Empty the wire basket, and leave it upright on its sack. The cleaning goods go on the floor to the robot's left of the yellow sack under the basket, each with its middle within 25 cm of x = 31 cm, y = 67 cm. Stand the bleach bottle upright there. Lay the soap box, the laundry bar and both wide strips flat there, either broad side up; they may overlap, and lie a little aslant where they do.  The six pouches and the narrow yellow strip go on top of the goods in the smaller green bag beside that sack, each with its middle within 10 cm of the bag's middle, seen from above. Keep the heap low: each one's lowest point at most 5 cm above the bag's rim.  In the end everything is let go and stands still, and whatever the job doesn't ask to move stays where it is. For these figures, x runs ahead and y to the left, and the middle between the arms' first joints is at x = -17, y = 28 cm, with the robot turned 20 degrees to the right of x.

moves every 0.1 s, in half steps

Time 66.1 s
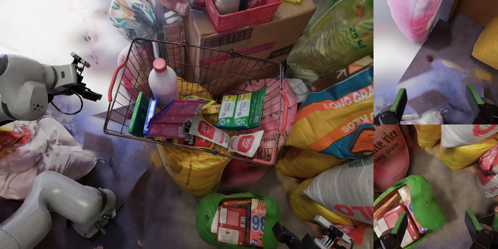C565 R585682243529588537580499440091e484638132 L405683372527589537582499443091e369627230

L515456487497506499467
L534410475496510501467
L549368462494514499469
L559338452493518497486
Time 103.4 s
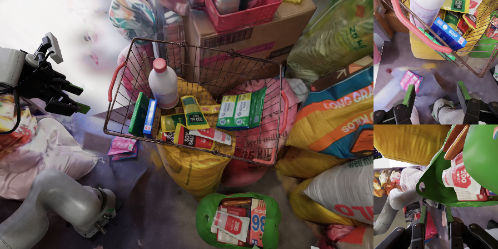C565 R556696231430544556541589481032e505621145 L433621324550585518550488414068e364633223

R508498497492502503500 L544442497521490503500
R508500497493502505500 L552444506520490501500
R508500497495502503500 L564436509523488501500
R508500497 L554448509517490503500
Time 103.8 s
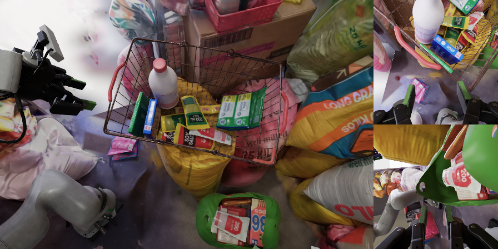C565 R556696231430544556539589479032e505621145 L441613323550581530554497416068e366634221

R508500497 L559452516515490504500
R506502498 L566452525515490504500
R504504499 L577448535516490506500
R503504501 L565458535512492507500
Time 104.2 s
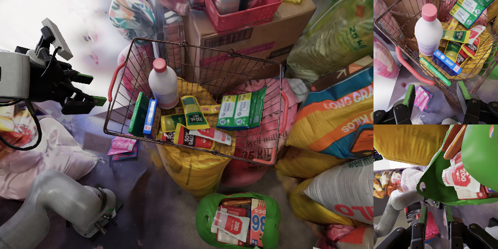C565 R557695230430544556539589478032e505621145 L449606323549577540558505419068e369633220

R501504502 L572464545510494508500
L576466555508494509500
L588464561510494508500
L573470554506494508500
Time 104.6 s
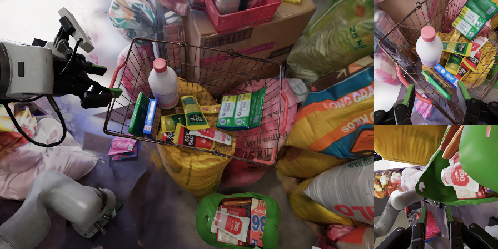C565 R557696230430545555538589477032e505620146 L459601326548575546560510421068e374630222

L573482561506494508500
L572490567506494508500
L572496570506494508500
L566500564505494511500
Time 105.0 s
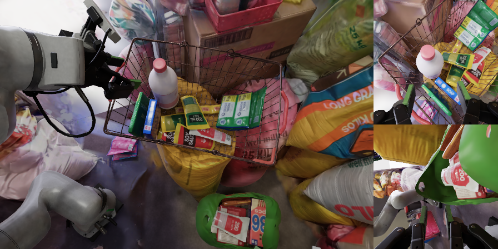C565 R557696230430545555539589477032e506620146 L469600331548573549561512422068e379626225

L553508560504496509500
L538512556502496511500
L528516551501496509500
L520518547501496509500
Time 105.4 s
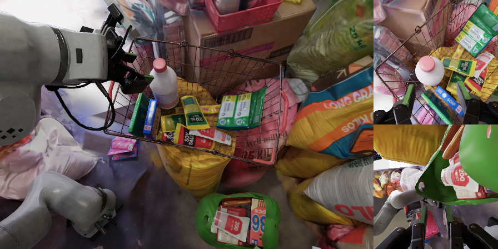C565 R557696230430545555539589478032e505620146 L475601335547573550562513422068e382624227

L518518544501496509500
L517522542501496509500
L515524540501496509500
L514526541501496509500
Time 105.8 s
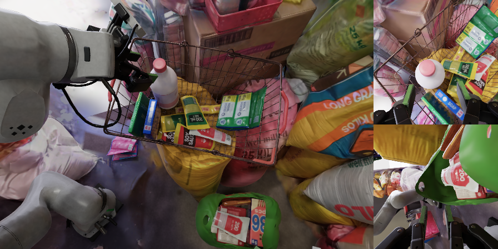C565 R557696230430545555539589478032e505620146 L477603337547573550562513423068e382623228

L513526540501496509500
L510522537501496509500
L508518533501498509500
L505514533501498509500
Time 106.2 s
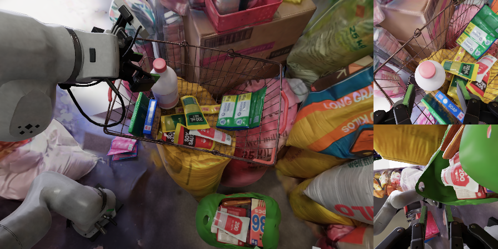C565 R557696230430545555539589478032e505620146 L478604338547573550562513423068e383623228

L504512531501498509500
L504512531501498509500
L504512531501498509500
L505510528501498509500
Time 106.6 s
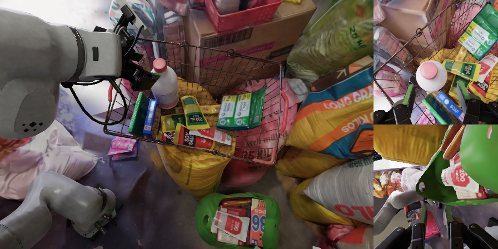C565 R557696230430544556539589478032e505620146 L478605340546573550563514423068e383623229

L505506521501498509500
L502498511
L501492502
L498488497
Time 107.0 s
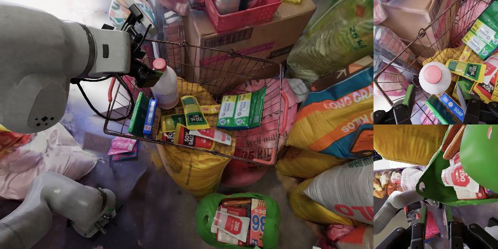C565 R557696230430544556539589478032e505620146 L479606342543574551563516424068e385622230

L497492495
L497498495
L497504495
L496506498
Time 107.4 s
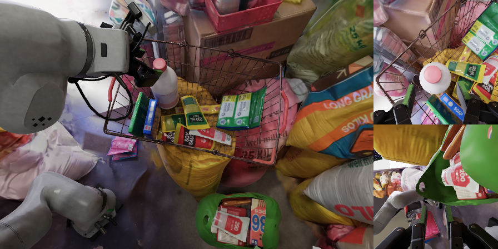C565 R557696230430544556539589478032e505620146 L479605342543574552563517424068e385621230

L497504499
hold
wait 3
L504522519498502497500
L508546536494502495500
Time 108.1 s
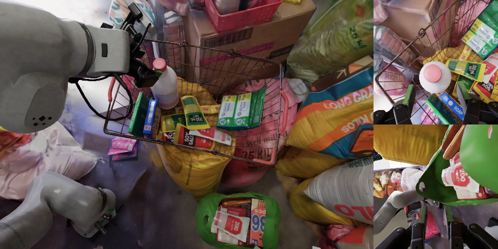C565 R557696230430544556539590478032e505620146 L478606342543575551563516424068e385621231

R495474513498494494540 L515556543495502493500
R490450528499490488540 L522558543497502492500
R487426541500484483540 L527552532497502492500
R489432534498486487540 L524538518499502491500
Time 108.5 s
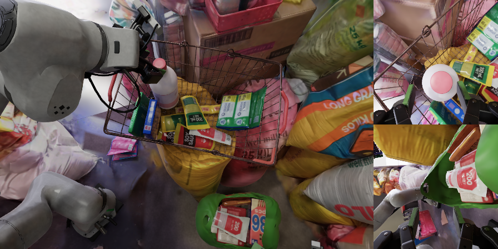C565 R556691234430547553545588481065e504621146 L480614350542576549563515424068e386620233

R489424537497486485529 L523528506500502493500
R488422540497486485516 L523522501502502492500
R485414546497486485500 L524522500502502492500
R488430540497488488500 L522520500502502492500
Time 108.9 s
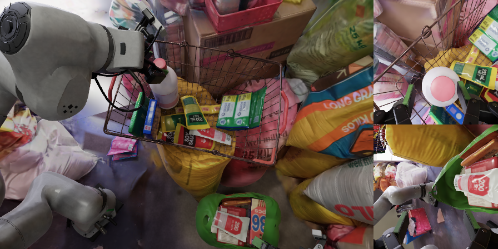C565 R553680240431553549553584485087e502622144 L481616351542576550563515424068e387619234

R487428541495488486500 L518516498500502493500
R486426543495486486500 L515512497499502491500
R484418547497486485500 L514508495499502491500
R487432541497488488500 L514508495499502491500
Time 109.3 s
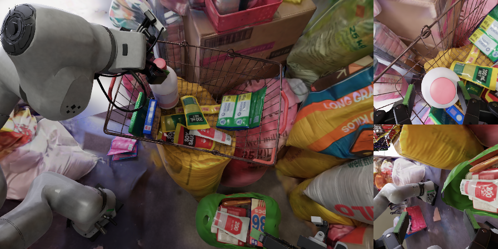C565 R551670245432558545561579489087e502622143 L482617352542576549563515424068e387619234

R488430542497488488500 L513506494500502490460
R484428545495488486500 L513508494500502493460
R483418550497486485500 L509506492499502496460
R486432543497490488500 L502504492501502497460
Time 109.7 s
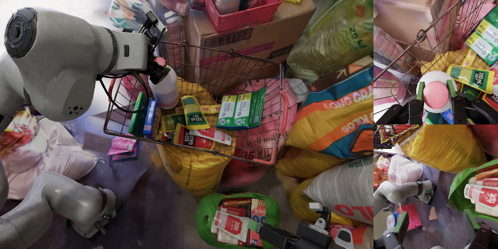C565 R548660251435564542568573493087e503622144 L484617351545575549562513423038e386619234

R488432547495490486500 L493504497502500499462
R488432549495488486500 L493504497500500500463
R486424558494488485500 L493504497500500500463
R492438552492488488500 L493504497
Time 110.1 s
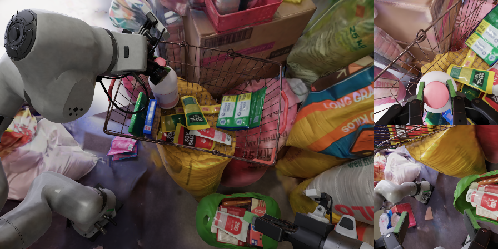C565 R544650256440569540574567497087e504621144 L484617351545574549562513423037e386619234

R494438555492488488500 L494504499
R494436559493488486500 L494504499
R495430567492488484500 L494504499
R498444557491490487500 L494504499
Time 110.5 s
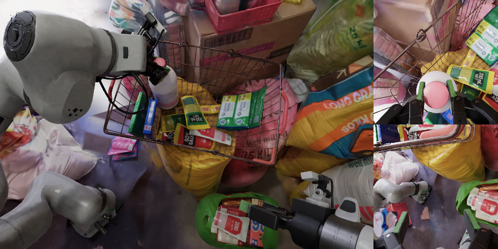C565 R540640262443573538579561501087e507619148 L484617351545574549562513423037e386620233

R493428568491486480500 L495472493
R490412577491484472500 L495440486
R482398594491482462500 L496394476
R478390610490480456500 L496350466
